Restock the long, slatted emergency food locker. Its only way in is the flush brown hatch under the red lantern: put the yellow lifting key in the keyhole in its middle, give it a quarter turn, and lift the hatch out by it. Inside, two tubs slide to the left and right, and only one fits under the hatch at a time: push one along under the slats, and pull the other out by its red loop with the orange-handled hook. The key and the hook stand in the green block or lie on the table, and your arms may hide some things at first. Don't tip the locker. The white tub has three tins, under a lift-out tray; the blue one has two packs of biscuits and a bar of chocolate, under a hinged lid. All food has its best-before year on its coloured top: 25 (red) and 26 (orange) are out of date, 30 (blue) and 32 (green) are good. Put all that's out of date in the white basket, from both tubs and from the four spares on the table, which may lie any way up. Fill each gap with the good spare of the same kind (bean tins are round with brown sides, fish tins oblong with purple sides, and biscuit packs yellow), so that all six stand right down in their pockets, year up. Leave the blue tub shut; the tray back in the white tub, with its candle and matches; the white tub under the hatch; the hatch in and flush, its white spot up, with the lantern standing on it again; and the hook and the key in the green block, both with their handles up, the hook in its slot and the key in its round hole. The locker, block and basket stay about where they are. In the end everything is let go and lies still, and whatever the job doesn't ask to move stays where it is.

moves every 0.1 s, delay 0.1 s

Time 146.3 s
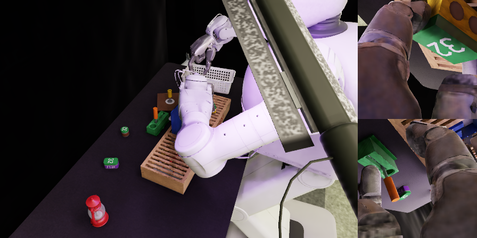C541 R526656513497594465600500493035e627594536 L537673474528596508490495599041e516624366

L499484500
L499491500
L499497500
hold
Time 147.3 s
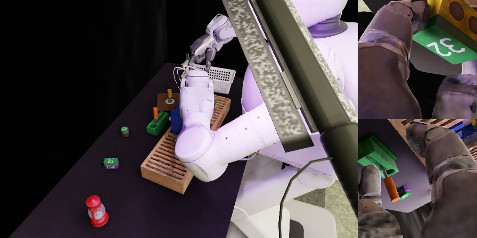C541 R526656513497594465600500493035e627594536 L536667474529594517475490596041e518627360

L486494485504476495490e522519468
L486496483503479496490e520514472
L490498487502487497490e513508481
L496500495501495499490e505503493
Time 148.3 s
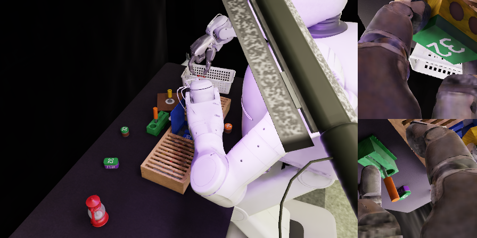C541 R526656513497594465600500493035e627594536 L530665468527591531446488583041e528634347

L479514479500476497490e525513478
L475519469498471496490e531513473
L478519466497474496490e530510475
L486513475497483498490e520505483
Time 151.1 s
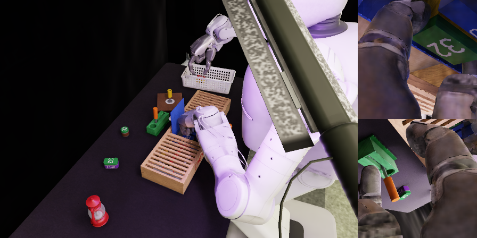C541 R526656513497594465600500493035e627594536 L519691454511596527416494554041e542642341

L501503500
L500502501
hold
L500500500
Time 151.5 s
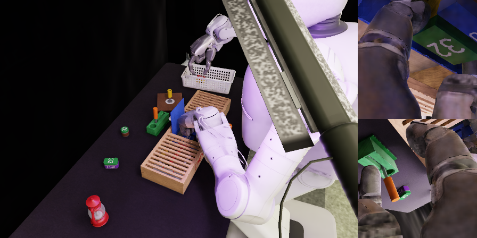C541 R526656513497594465600500493036e627594536 L519691454511596527416494554041e542643341

hold
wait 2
L500501500500500500514
L500500500500500500514
L500500500500500500511
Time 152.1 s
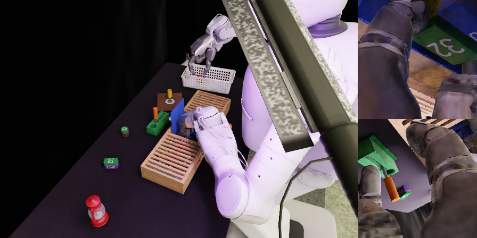C541 R526656513497594465600500493036e627594536 L519691454511596527416494554047e542643341

hold
hold
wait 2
L500483500
L500467500
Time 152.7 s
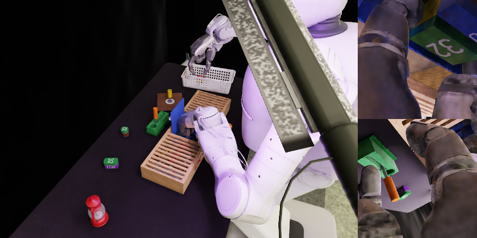C541 R526656513497594465600500493036e627594536 L520688454511596527416495554048e542642341

L499462500500500500494
L499463500500500500494
L499472500500500501475e507505504
L499481500500500501478e511508505
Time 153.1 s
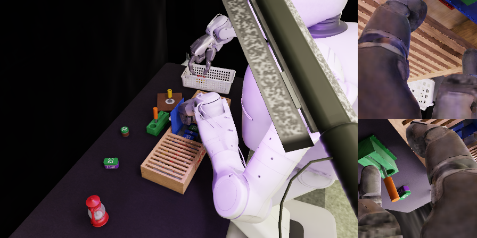C541 R526656513497594465600500493036e627594536 L519674454510596527416494554031e541642341

L501491500500500499492
L500497500
hold
hold
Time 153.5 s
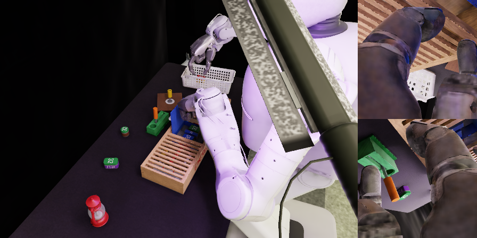C541 R526656513497594465600500493036e627594536 L519671454511596527416494554020e542643342

L499496501e497499500
L496486502501501498500e489494500
L492472503503504497500e480488500
L490460503503505496500e473483500
L493452502503507496500e469478501
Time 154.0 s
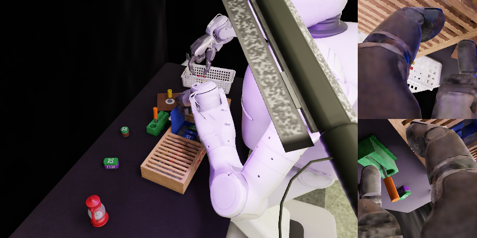C541 R526656513497594465600500493036e627594536 L517661455517594529418497558020e535638342

L496448500503508496500e469475500
L500449498502508496500e472474500
L502454496501507497500e477475499
L503464496501506498500e483480499
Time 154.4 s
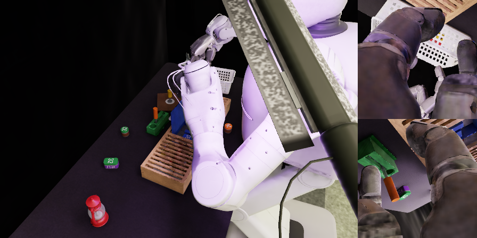C541 R526656513497594465600500493036e627594536 L518640455527592529426500567020e525629343

L502478497501504500500e490487499
L501492499e496495499
hold
hold
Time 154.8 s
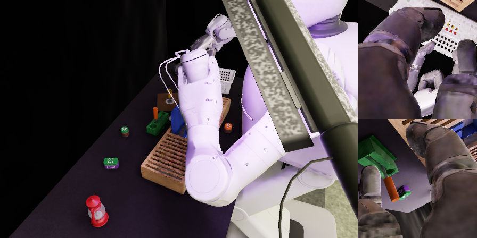C541 R526656513497594465600500493036e627594536 L518634454528592529428500569020e521625342

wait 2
L495502501e500501501
L481510505501497499500e501503502
L464521508501495499500e502505504
L453531507501494500500e503507506
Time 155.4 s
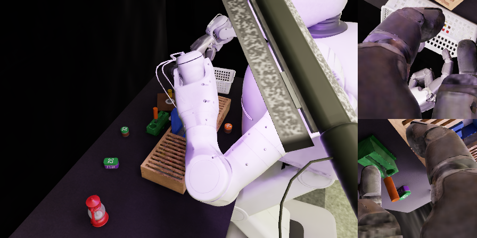C541 R526656513497594465600500493036e627594536 L510639456527591531426500567020e522626343

L450540503500494501500e504509507
L452545498498495502500e505509507
L459544494497497502500e504508507
L470538492497498501500e503506506
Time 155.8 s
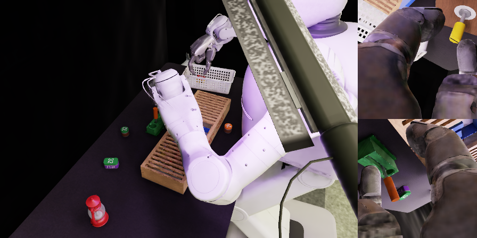C541 R526656513497594465600500493036e627594536 L490657455523593531421499561020e523629346

L482524494e502504504
L494509498e501502502
hold
hold
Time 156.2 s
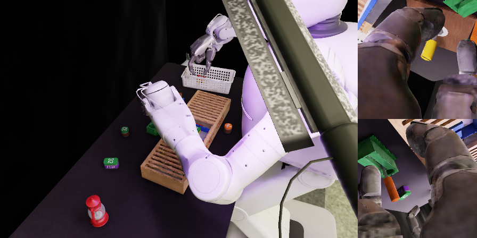C541 R526656513497594465600500493036e627594536 L485663454522593529421500561020e525631346

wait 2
L505500497
L510499494
L511500493
L512500493
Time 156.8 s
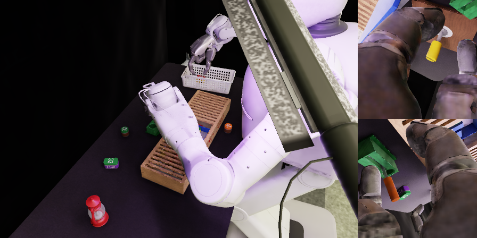C541 R526656513497594465600500493036e627594536 L489662452522593530421499561020e526631344

L511500493
L511500493
L512500492
L510500493
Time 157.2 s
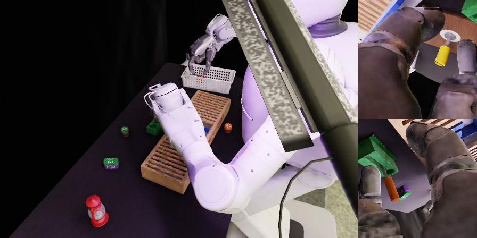C541 R526656513497594465600500493036e627594536 L494662449522593530421499561020e528632340

L510501494
L511502493
L511502493
L511503493
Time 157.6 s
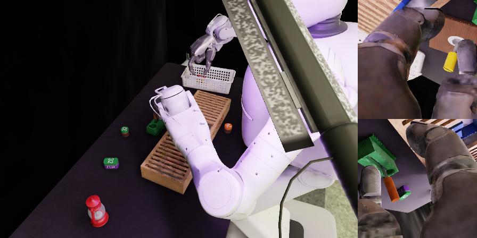C541 R526656513497594465600500493036e627594536 L498663447522593530421500561020e531632337

L512503494
L511504494
L511505493
L511506493
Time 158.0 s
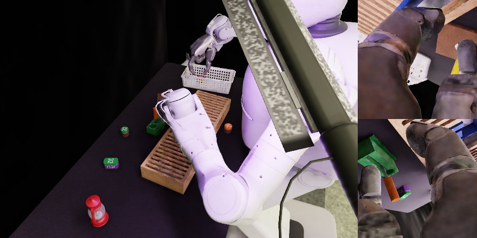C541 R526656513497594465600500493036e627594536 L503664444522593530421500561020e533632333

L509505494
L509506494
L510508494
L508507495
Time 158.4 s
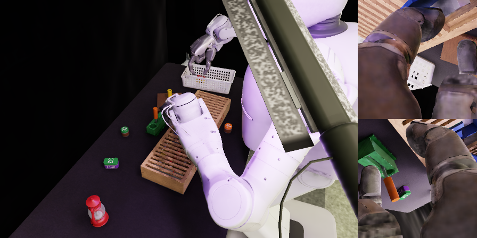C541 R526656513497594465600500493036e627594536 L507667442522593530421500561020e535631330

L507507495
L508509495
L507508496
L507508496
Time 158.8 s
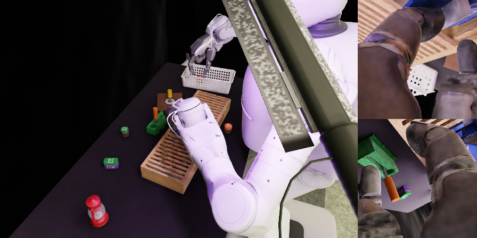C541 R526656513497594465600500493036e627594536 L510670440522593530421500561020e537631327

L507510496
L507511495
L507510496
L506510496
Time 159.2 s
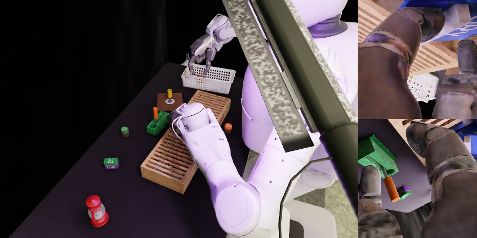C541 R526656513497594465600500493036e627594536 L513674439522593530420500560020e539631326

L504506498
L503506498
L503507498
L503508498
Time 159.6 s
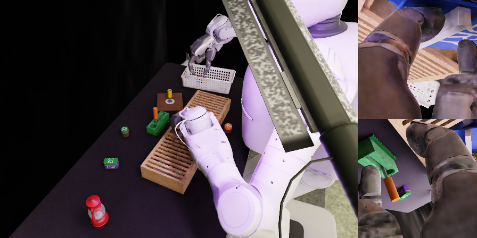C541 R526656513497594465600500493036e627594536 L515676438522593530420499561020e540631325

L503507498
L502505499
L501505499
L501505499
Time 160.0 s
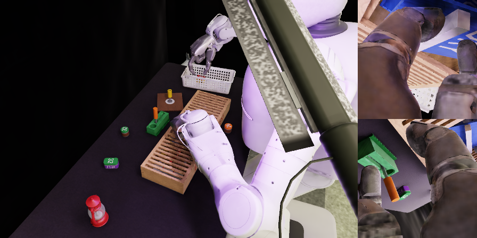C541 R526656513497594465600500493036e627594536 L515679437522593530420500561020e541631324

L502505499
L501505499
L501504500
L501504500
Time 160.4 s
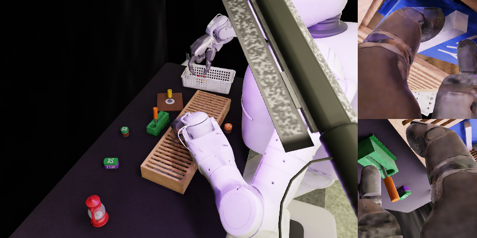C541 R526656513497594465600500493036e627594536 L516681437522593530420500561020e541632324

L501504499
L501504499
L501504500
L501504500
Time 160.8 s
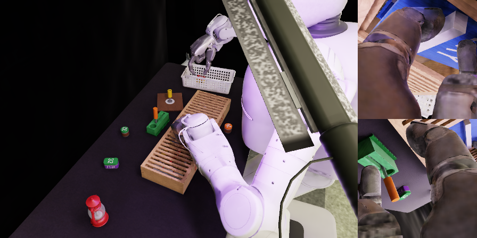C541 R526656513497594465600500493036e627594536 L516682437522593530420500561020e542632324

L501504499
L501504499
L502504499
L501504500
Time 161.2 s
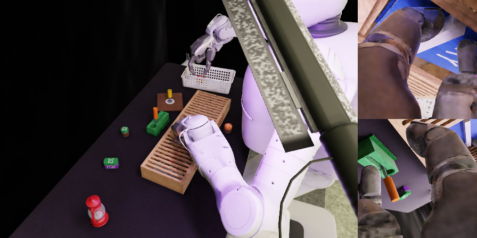C541 R526656513497594465600500493036e627594536 L516684437522593530420499561020e542632324

L501503500
hold
hold
hold
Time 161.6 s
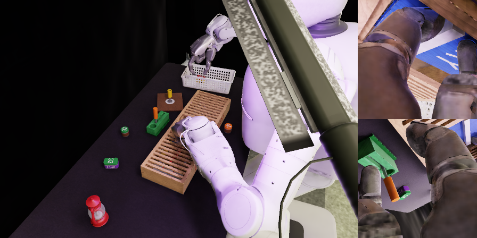C541 R526656513497594465600500493036e627594536 L517684437522593530420500561020e542632325

L500501500
L501503500
L501504500
L501504500
L501504500
L501504501
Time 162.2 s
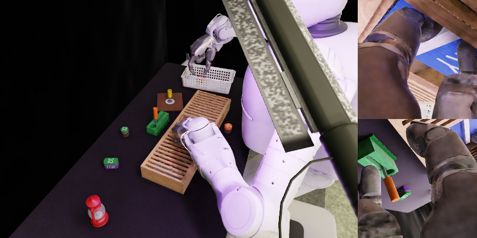C541 R526656513497594465600500493036e627594536 L517686437522593530420500561020e542633325

L500502501
L500500500
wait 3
L500501500500500500491
L500500500500500500491
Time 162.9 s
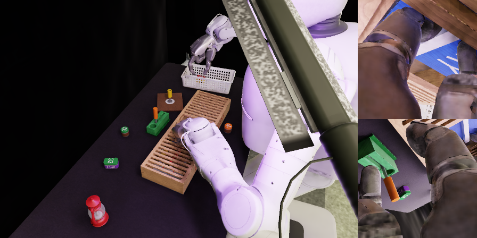C541 R526656513497594465600500493036e627594536 L517686437522593530421499561017e542633325

hold
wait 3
L500500500
L500501500
L499501500500500500489
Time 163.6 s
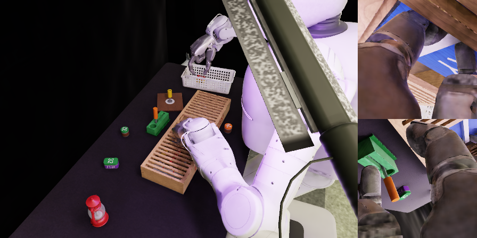C541 R526656513497594465600500493036e627594536 L517686437522593530421500561012e542633325

L499500500500500500489
L499500500500500500494
L499500500500500500494
L499500500500500500494
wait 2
L502500505
L504500511
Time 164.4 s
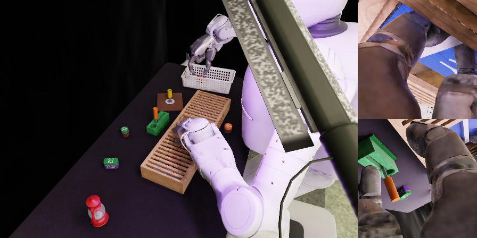C541 R526656513497594465600500493036e627594536 L518686438523593530421500561009e542634326

L506500514
L506500513
L504500509
L504500508
